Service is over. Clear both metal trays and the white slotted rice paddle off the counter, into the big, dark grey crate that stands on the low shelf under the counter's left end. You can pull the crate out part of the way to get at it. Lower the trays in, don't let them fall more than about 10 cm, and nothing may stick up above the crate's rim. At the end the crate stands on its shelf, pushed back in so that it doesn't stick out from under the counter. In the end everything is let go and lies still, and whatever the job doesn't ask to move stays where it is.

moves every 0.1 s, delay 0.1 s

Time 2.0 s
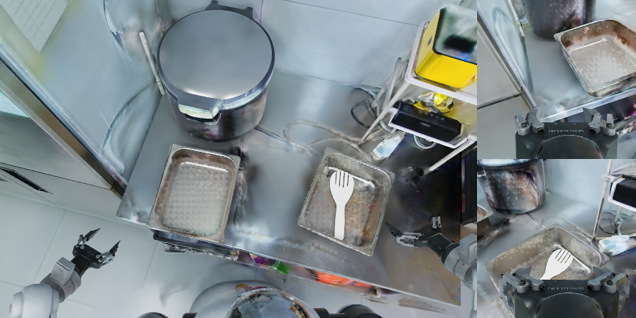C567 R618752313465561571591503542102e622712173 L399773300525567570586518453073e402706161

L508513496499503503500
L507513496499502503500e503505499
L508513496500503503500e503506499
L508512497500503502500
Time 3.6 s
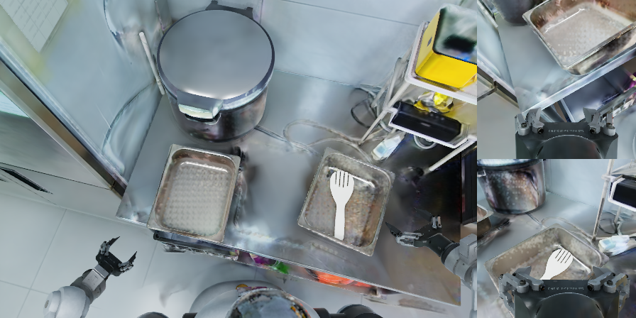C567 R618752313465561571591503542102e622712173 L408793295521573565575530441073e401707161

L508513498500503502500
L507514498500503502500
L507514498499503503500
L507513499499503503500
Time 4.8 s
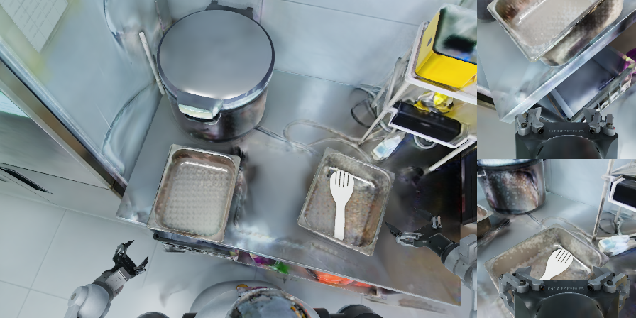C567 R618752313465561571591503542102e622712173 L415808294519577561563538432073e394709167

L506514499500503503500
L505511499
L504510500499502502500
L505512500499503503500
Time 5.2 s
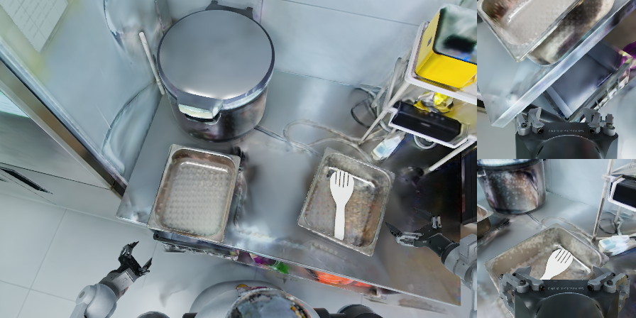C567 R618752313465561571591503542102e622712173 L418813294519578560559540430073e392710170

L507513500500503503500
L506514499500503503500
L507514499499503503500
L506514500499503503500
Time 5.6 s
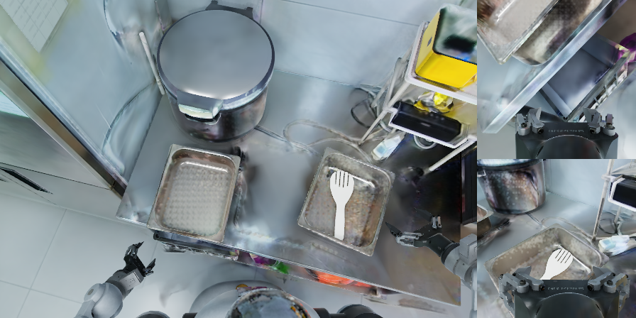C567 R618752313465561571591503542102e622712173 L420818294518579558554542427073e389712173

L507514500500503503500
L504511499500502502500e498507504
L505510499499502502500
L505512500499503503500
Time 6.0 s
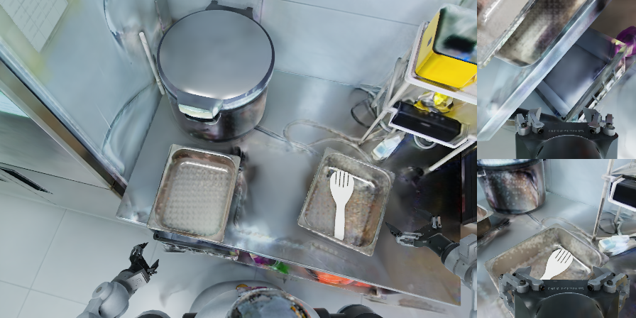C567 R618752313465561571591503542102e622712173 L423823294517580557550543425073e387714177

L507514500500504503500
L506514500500503503500
L506514500499503502500
L506513501499503503500
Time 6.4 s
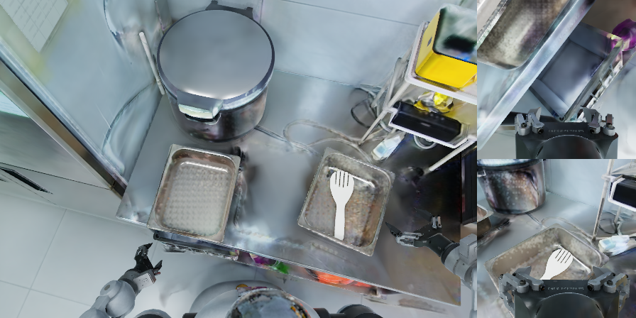C567 R618752313465561571591503542102e622712173 L425828294516581556544545422073e385717181

L505514501500503503500
L505510500
L504511500500502502500
L506512502500503503500
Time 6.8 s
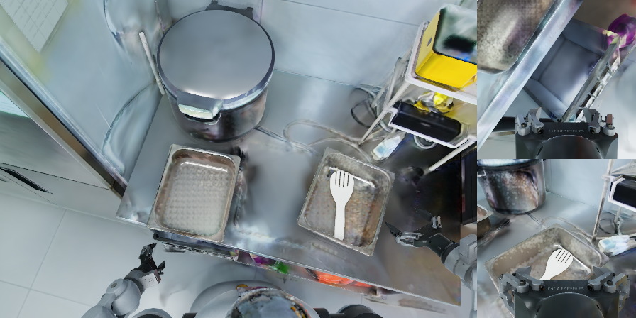C567 R618752313465561571591503542102e622712173 L427833295516582555540546421073e383721184

L507514501499504503500
L505514501499504503500
L505514501499503503500
L506514501499503503500e504515504
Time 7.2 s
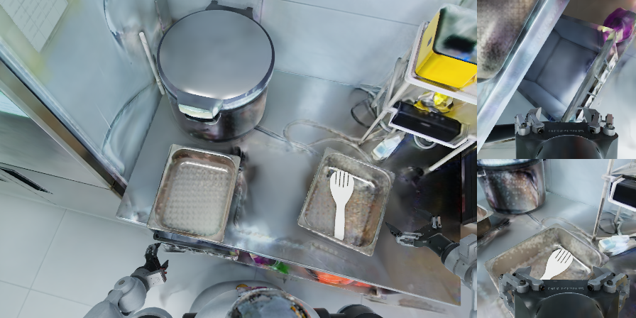C567 R618752313465561571591503542102e622712173 L430838296515583554534547419073e382725188

L507514501500503503500e505515503
L504510500
L504510500499502502500
L505512502500503503500
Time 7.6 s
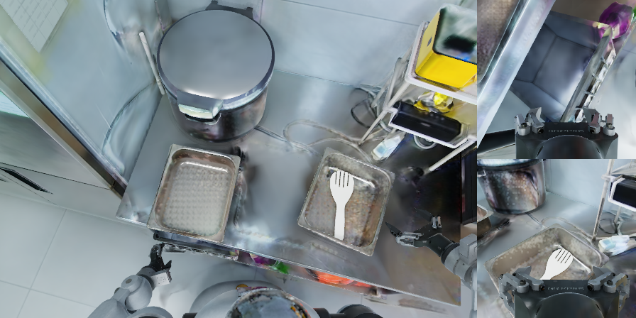C567 R618752313465561571591503542102e622712173 L432843296514583553529548417073e383730190

L507514502500504503500
L506515501499503503500
L506514502499503503500e509517500
L506514501499503502500e511517498
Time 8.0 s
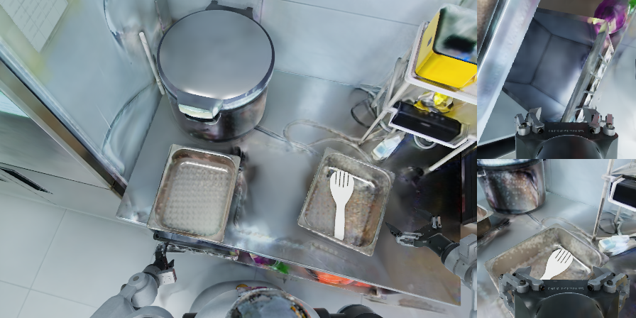C567 R618752313465561571591503542102e622712173 L435848298513584552523549416073e384735193

L507514501499503502500
L504510501
L505510501500502502500
L506513502500503502500
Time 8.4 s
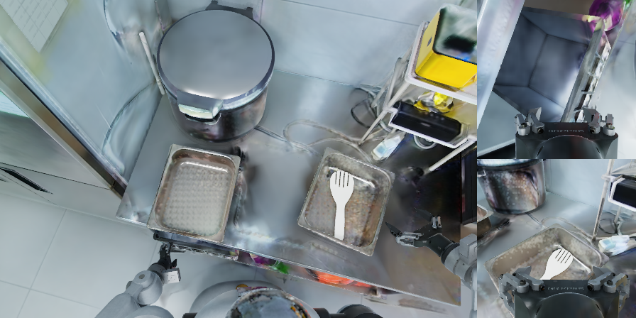C567 R618752313465561571591503542102e622712173 L437852299512585551518549415073e387741194

L507514502499503502500e511516500
L506514502499503503500e512516499
L507513502500503502500
L506514502500503502500
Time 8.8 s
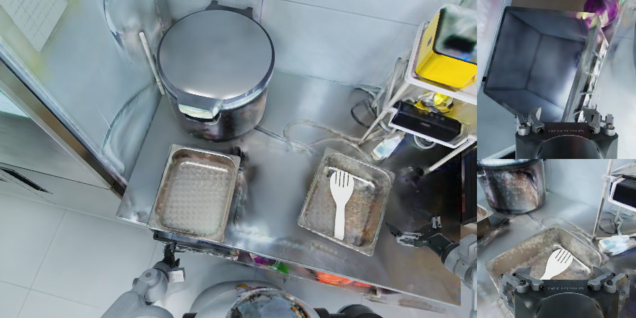C567 R618752313465561571591503542102e622712173 L440857300511586551512549414073e390746195

L506514502499503503500
L505510502499502502500
L505510502500502502500e511512499
L506513502500503502500e513514499
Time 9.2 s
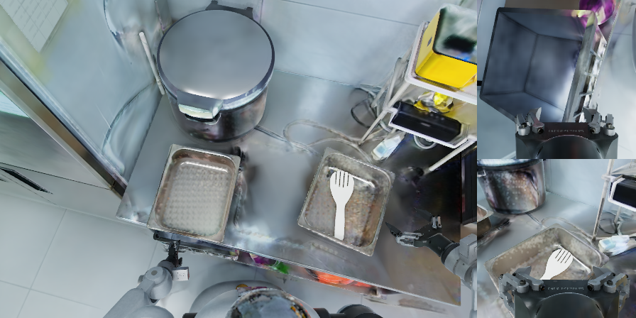C567 R618752313465561571591503542102e622712173 L442862302510586550507549413073e392750198

L507514503499503502500
L505513504499503503500
L507513503499503502500
L507514502499504502500
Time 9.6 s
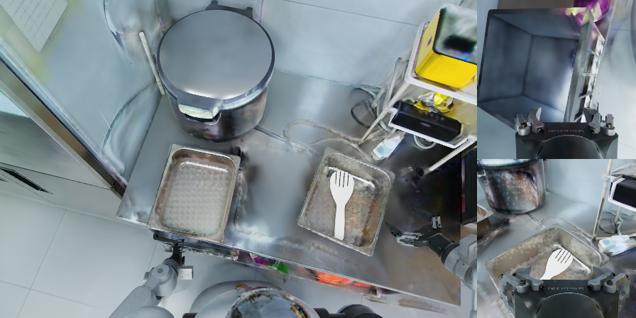C567 R618752313465561571591503542102e622712173 L444866303510587549501549413073e396755199

L506513503500504502500e512512502
L505511502500502502500e512510499
L504510501499501502500
L503509503499502502500
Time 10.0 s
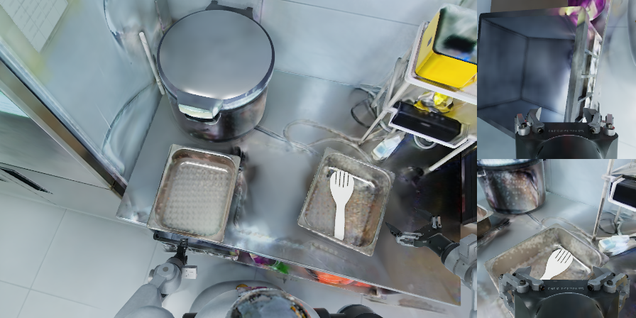C567 R618752313465561571591503542102e622712173 L447871305509587548496549413073e400759201

L504508502499502501500
L504508501500502501500
L505508501500502501500e508507500
L504507501500502501500e509507500
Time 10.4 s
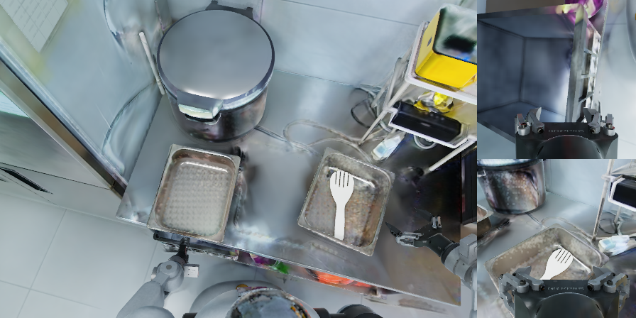C567 R618752313465561571591503542102e622712173 L448874306509588548492548413073e401761203

L502506502
L501505502500501501500
L502505502499502501500
L504505501
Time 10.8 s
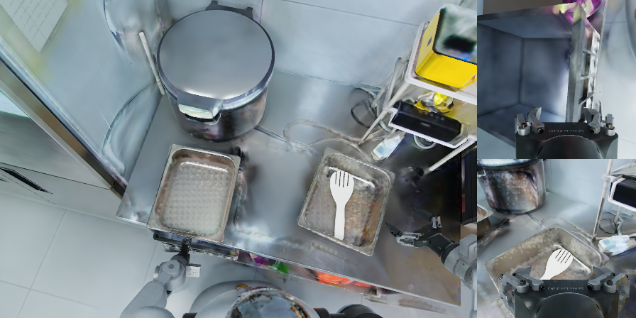C567 R618752313465561571591503542102e622712173 L449876307509588547490548413073e403763204

L503505501500501501500
L503505499
L503505500500501501500
L503504502
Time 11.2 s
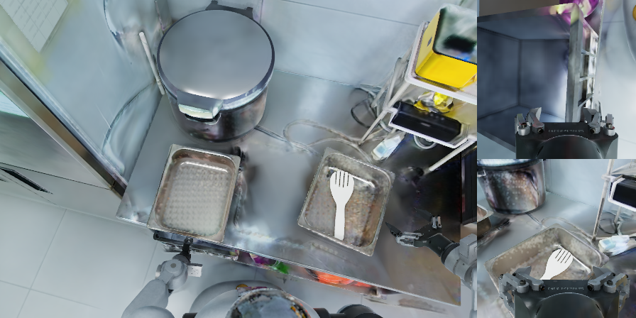C567 R618752313465561571591503542102e622712173 L450878307508588547488547413073e404764205

L503505501500501501500
L502505501
L502505501500502501500
L502504501
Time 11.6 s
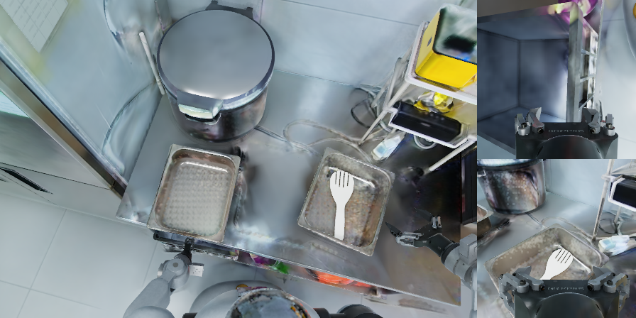C567 R618752313465561571591503542102e622712173 L451879308508588547486547413073e405765206

L502502500
hold
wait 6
L500505496
L500510493499501500500
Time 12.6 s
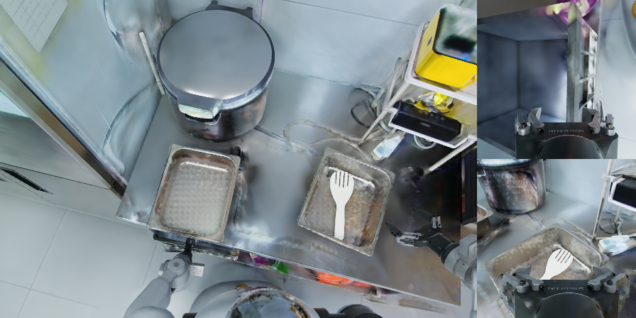C567 R618752313465561571591503542102e622712173 L451880308508588547485548413073e405766207

L499510491
L499511497
L500513500500501500500
L500514501
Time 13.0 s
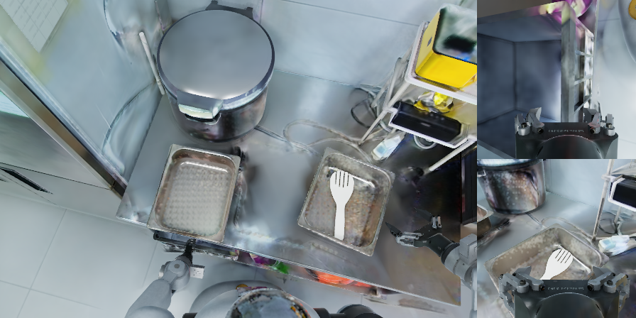C567 R618752313465561571591503542102e622712173 L452884307509588546484547413073e407766207

L499513501
L500512501
L500511500
L499510500
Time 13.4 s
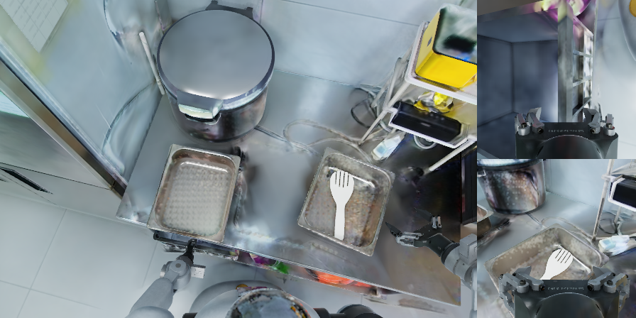C567 R618752313465561571591503542102e622712173 L452889307509588546483547413073e409768209

L500508500500501500500
L499506500
L499506501
L500506502
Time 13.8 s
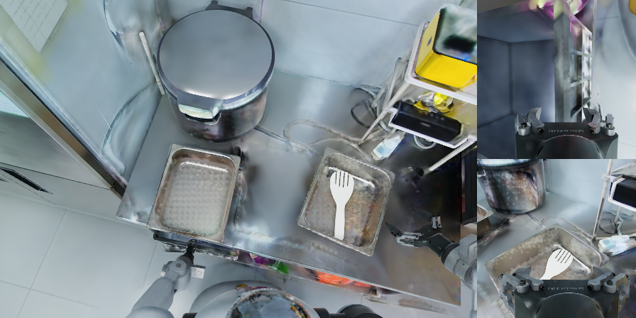C567 R618752313465561571591503542102e622712173 L452892307510588546483547413073e410769210

L500505502
L500505502
L500505502
L500505502
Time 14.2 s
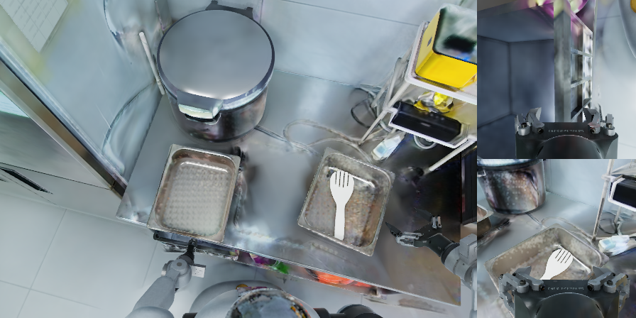C567 R618752313465561571591503542102e622712173 L453894309510588546483547413073e411771211

L500505502
L500504502
L500504502
L500505502
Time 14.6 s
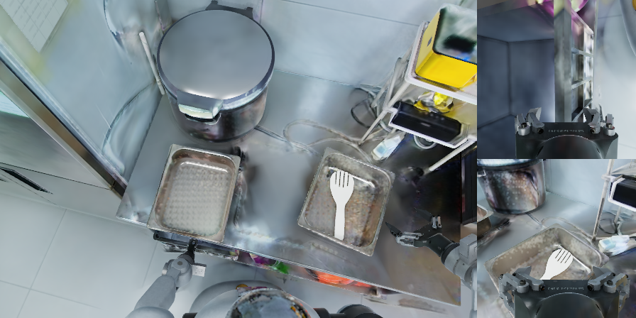C567 R618752313465561571591503542102e622712173 L453896310510588546483547413073e412771212

L500505502
L499505501
L499504501
L500502500
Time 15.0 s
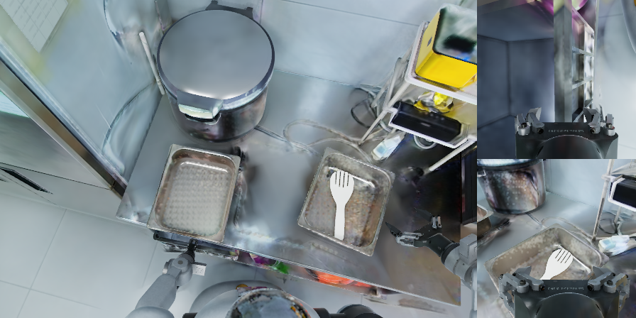C567 R618752313465561571591503542102e622712173 L453898310510588546483547413073e413772213

hold
hold
hold
L500500500500500500460
L500500500500500500460
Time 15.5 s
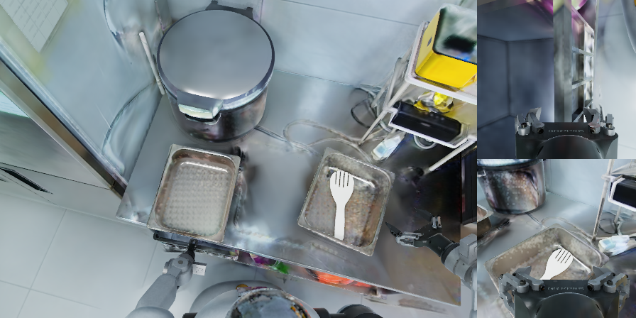C567 R618752313465561571591503542102e622712173 L453898310510588546483547413068e413772214

L500500500500500500460
L500500500500500500460
L500500501500500500468
L500499501500500500471
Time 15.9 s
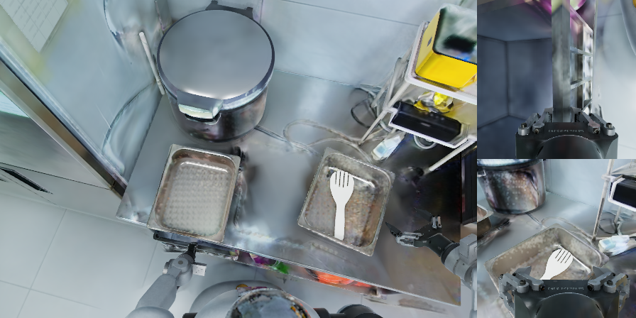C567 R618752313465561571591503542102e622712173 L453898310510588546483547413030e413772213

L500499501500500500471
L500499501500500500471
L500499499
L499499496
L498499491
L496499487
L496499491
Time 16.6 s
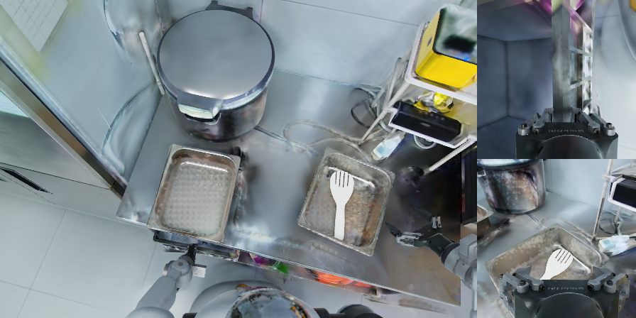C567 R618752313465561571591503542102e622712173 L453898307510589545483546413030e413772212

L496499491
L495499489
L494499486
L494499486
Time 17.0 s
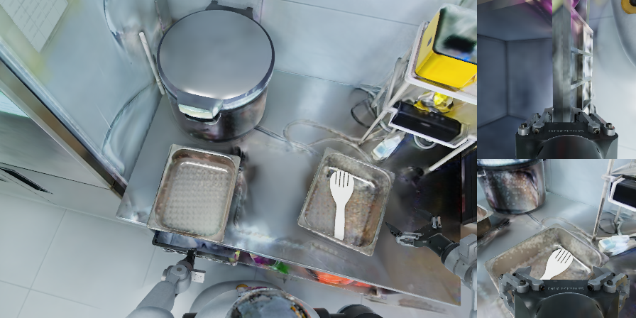C567 R618752313465561571591503542102e622712173 L452898303510589545482546413030e412770209

L494499486
L495499487
L494499487
L494499487
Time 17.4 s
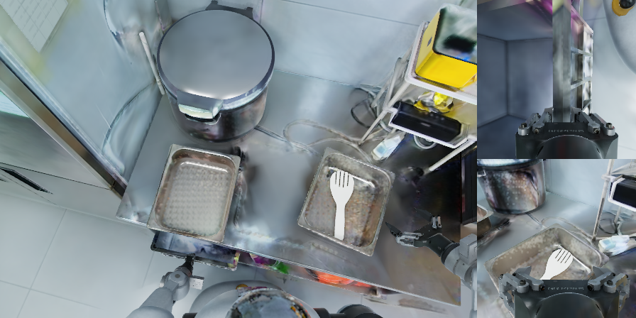C567 R618752313465561571591503542102e622712173 L451898297510589545482546413030e410768205

L494499486
L494499486
L494499486
L494499487
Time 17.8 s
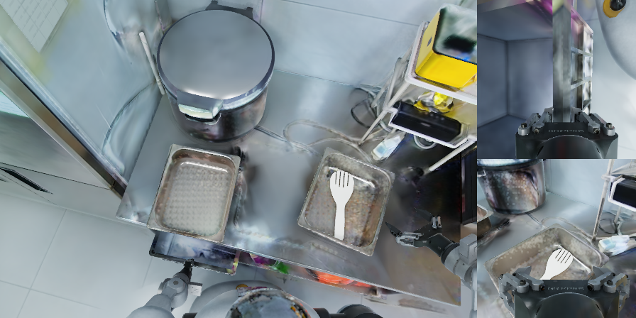C567 R618752313465561571591503542102e622712173 L450898291510589545482546413030e409766202

L494499488
L495499492
L495500493
L495500492
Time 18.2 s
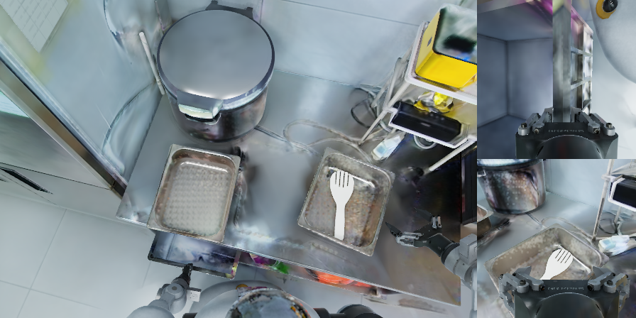C567 R618752313465561571591503542102e622712173 L449898287510589545482547413030e408764199

L495499491
L495499492
L495500493
L495500494
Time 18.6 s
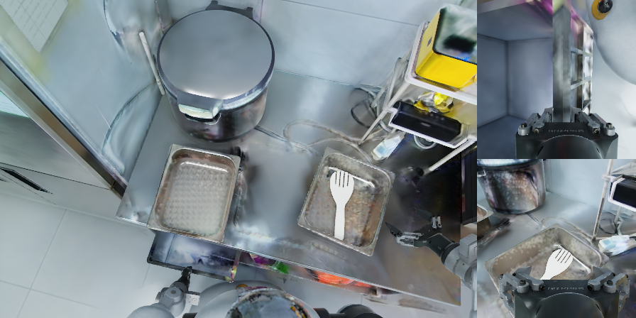C567 R618752313465561571591503542102e622712173 L448898284510589545483547413030e408763198

L495499494
L496499494
L496499495
L496500496
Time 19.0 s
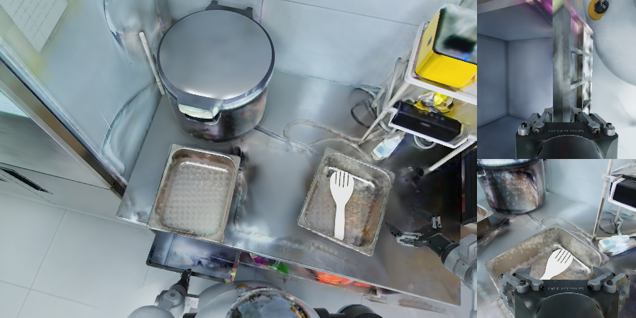C567 R618752313465561571591503542102e622712173 L448898281510589545483546413030e407762196

L496500496
L496499495
L495499494
L495499495
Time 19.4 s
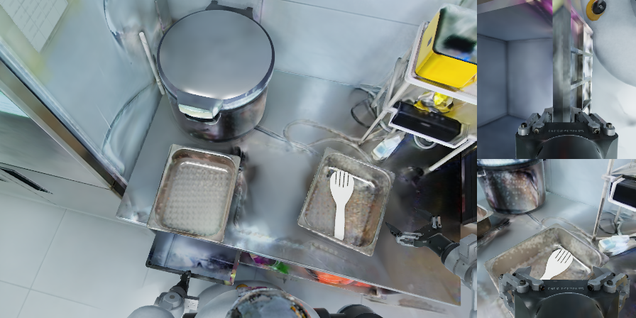C567 R618752313465561571591503542102e622712173 L447898279510589545483547413030e407762195

L496499496
L496499496
L496500496
L496499497
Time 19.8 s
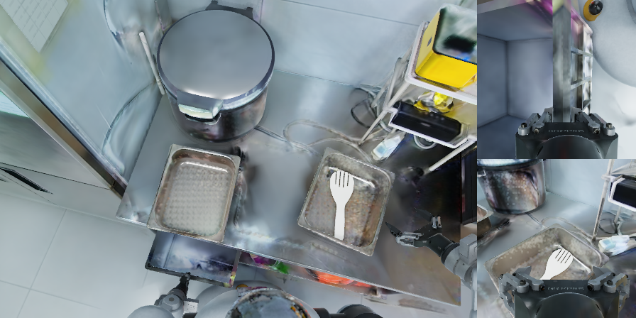C567 R618752313465561571591503542102e622712173 L447898277510589545483546413030e407761194

L497499499
L497499500
L497499501
L497499501
L497499501
L497500501
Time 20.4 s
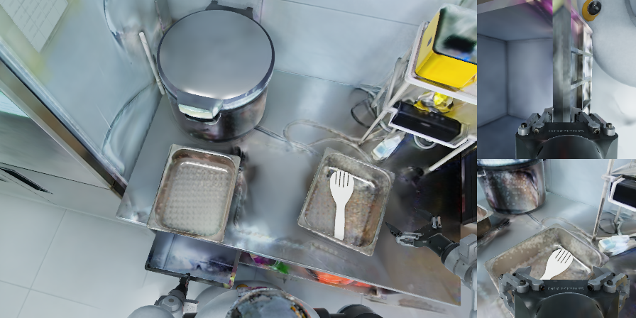C567 R618752313465561571591503542102e622712173 L447898277510589545482546413030e406761194

L498500501
L498500501
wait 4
L499500501500500500535
L499500501500500500535
L500500500500500500530
L504501496499500500512
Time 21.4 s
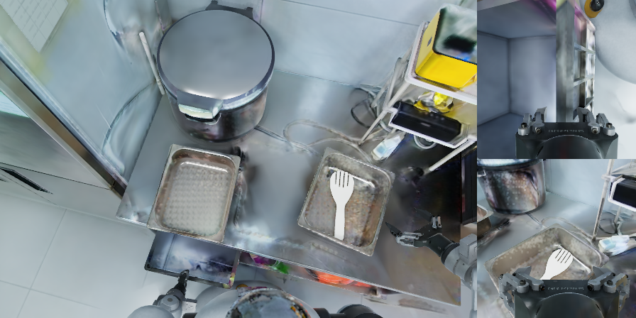C567 R618752313465561571591503542102e622712173 L445898278509588547483547414057e406760194

L504501495
L504501496
L502501497
L501501498
